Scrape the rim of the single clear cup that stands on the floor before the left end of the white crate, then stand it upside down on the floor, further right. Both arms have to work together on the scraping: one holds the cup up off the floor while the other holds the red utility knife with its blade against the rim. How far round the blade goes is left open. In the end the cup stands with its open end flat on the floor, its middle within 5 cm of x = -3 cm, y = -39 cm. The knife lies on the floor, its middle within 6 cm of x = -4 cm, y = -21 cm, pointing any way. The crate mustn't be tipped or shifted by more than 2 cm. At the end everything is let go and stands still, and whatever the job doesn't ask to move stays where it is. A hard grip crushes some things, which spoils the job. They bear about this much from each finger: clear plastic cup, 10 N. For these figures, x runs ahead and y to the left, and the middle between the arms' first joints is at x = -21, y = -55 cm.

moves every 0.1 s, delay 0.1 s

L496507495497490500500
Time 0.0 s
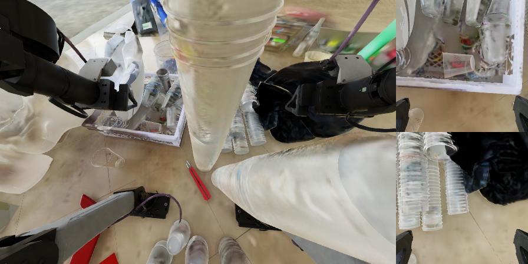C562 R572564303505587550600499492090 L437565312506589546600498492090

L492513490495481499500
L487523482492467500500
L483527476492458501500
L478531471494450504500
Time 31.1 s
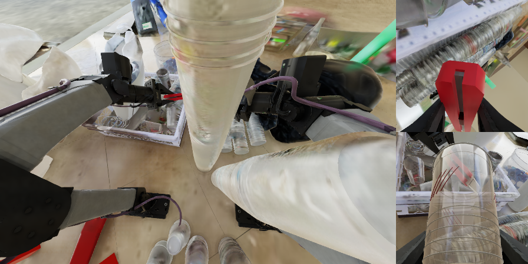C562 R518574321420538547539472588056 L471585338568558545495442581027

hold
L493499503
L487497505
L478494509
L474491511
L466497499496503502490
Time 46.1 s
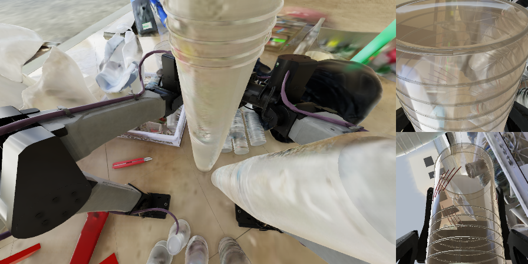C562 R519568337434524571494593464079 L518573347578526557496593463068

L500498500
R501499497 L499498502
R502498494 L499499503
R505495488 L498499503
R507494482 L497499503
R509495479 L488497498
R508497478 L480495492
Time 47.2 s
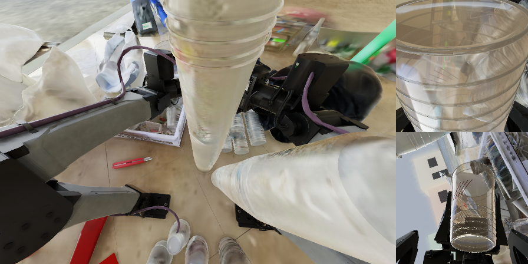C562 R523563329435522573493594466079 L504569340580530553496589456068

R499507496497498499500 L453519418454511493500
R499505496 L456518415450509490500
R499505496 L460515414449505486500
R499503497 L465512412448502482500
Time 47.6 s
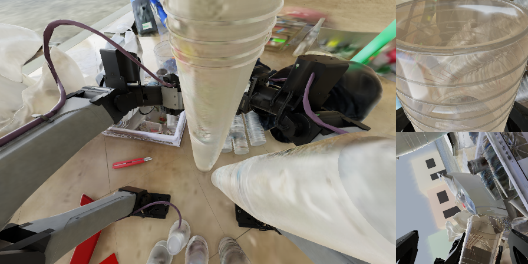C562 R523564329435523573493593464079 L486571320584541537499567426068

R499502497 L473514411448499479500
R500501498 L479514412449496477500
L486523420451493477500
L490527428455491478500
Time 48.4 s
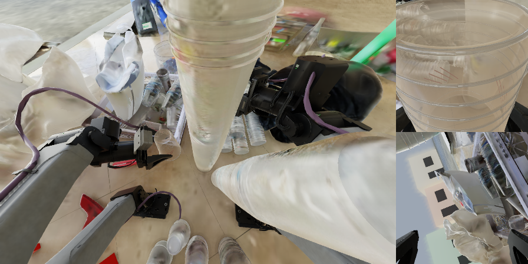C562 R522564328434524571494593463079 L472594283590536525528495404068

L494543502513497495500
L492540512522498499500
L494536513518499499500
L496534509511499498500
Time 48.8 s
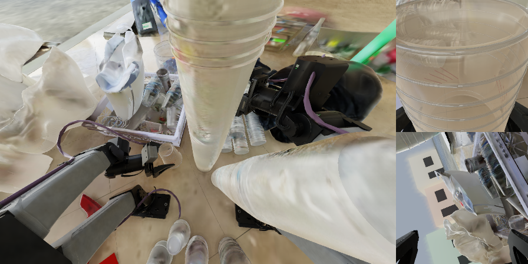C562 R522564328434524571494593463079 L470611283590532530530502405068

L499531506506499497500
L500529504505499497500
L501526502503498497500
L501524501502499496500
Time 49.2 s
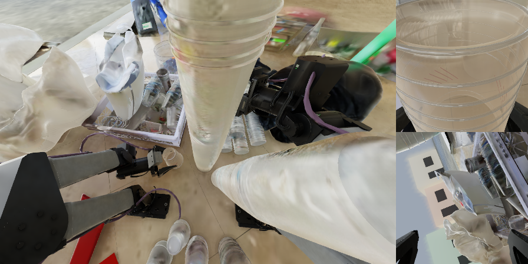C562 R522564328434524571494593463079 L470622284590531530530506405068

L502519499499499495500
L503514497496499494500
L503508496497498495500
L503504496497498495500
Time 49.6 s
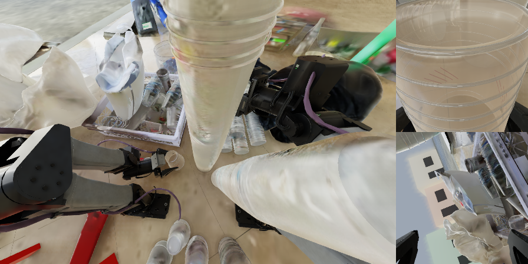C562 R522564328434524571494593463079 L470629284590531530530505405068

L503501496497499495500
L502501496496499496500
L502501495496499497500
L502501495496500498500
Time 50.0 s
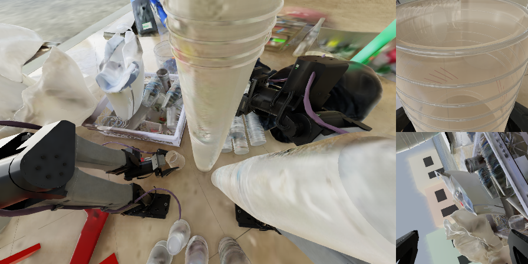C562 R522564328434524571494593463079 L470629284591528531531505405068

L502501495495500498500
L502501495495500498500
L501501495495500498500
L501501496496500499500
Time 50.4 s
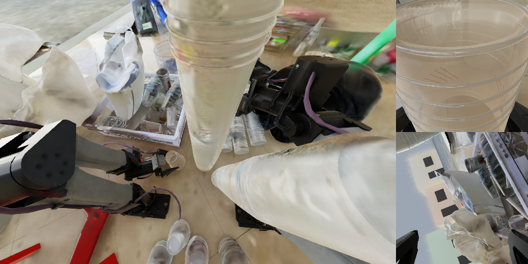C562 R522564328434524571494593463079 L470629284591527531532504405068

L501501496497500499500
L501500497
L501500497
hold
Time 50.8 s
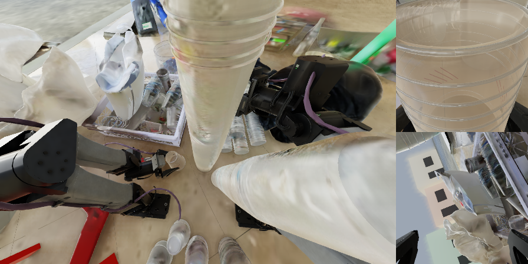C562 R522564328434524571494593463079 L471629283591527531532502405068

hold
hold
hold
hold
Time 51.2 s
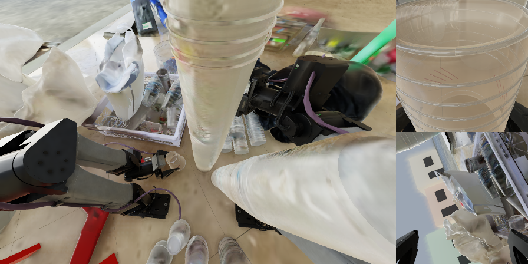C562 R522564328434524571494593463079 L471630283591527530531501405068

L500500500500500500522
L500500500500500500522
L500499501500500500512
hold
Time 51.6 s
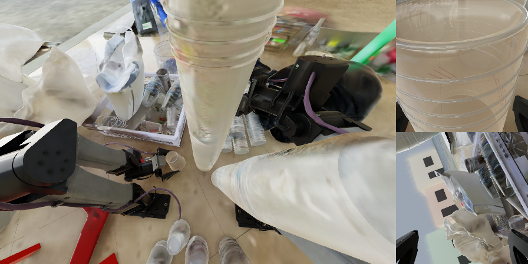C562 R522564328434524571494593463079 L471630282591528530531501405089

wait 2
L501496499499500499500
L501493498497500498500
L502488497496500498500
L502484497496500498500
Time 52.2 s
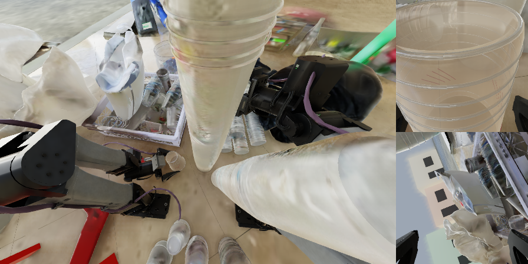C562 R522564328434524571494593463079 L471629281591528529531498405089

L501479498497500498500
L501475497496500498500
L501472498496500498500
L502469498496500498500
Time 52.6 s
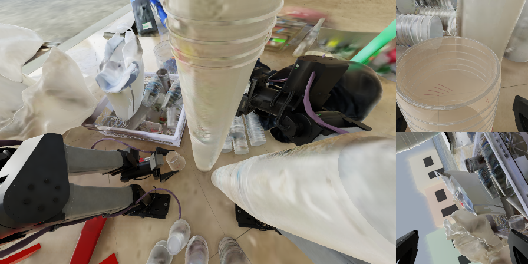C562 R522564328434524571494593463079 L471622281591528529531498405089

L501468498496500498500
L501468498496500498500
L501468498496500498500
L501469499498500498500
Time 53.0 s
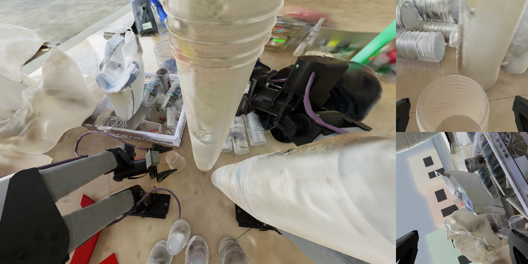C562 R522564328434524571494593463079 L471613281591528530531498405089

L500473501500500499500
L499477504502500500500
L499484504
L499490503
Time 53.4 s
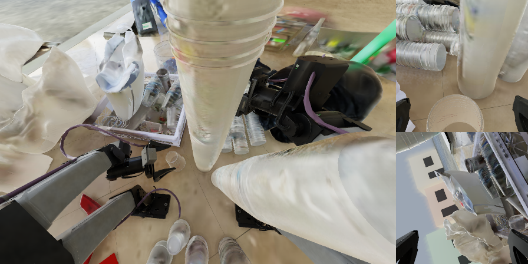C562 R522564328434524571494593463079 L471606282591528530531500405089

L499494502
L499495503
L499495504
L498495504
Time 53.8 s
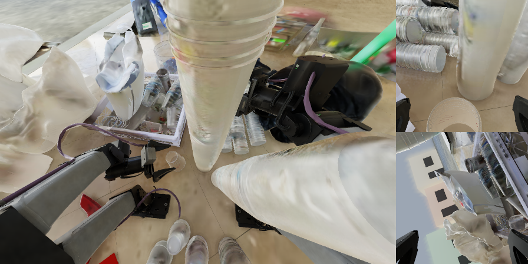C562 R522564328434524571494593463079 L471606281591528530531499405089

L499496504
L499497502
hold
hold
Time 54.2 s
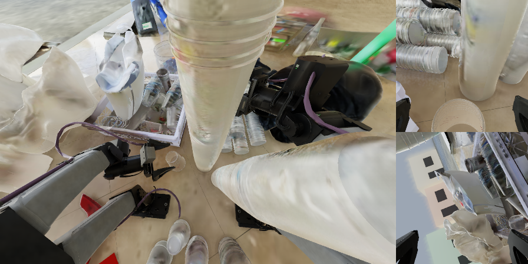C562 R522564328434524571494593463079 L471605282591528530531500405089

hold
hold
hold
hold
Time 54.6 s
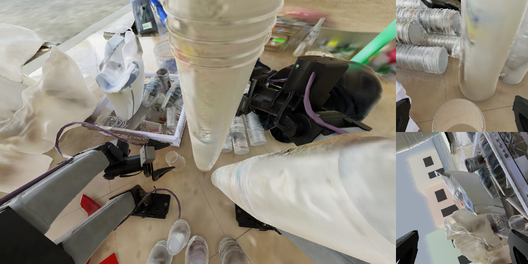C562 R522564328434524571494593463079 L471605282591528530531500405089

hold
hold
hold
hold
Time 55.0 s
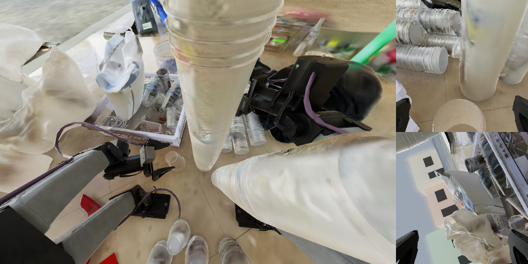C562 R522564328434524571494593463079 L471605282591528530531500405089

hold
hold
hold
hold
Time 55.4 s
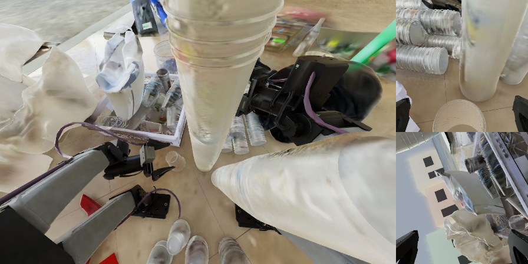C562 R522564328434524571494593463079 L471605282591527530531500405089

hold
hold
hold
hold
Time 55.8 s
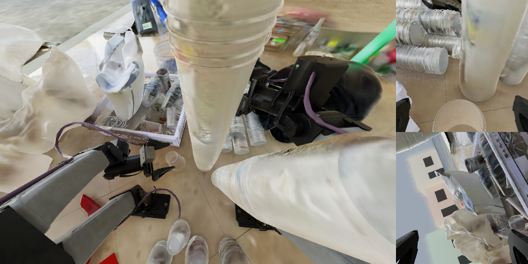C562 R522564328434524571494593463079 L471605282591527530531500405089

done
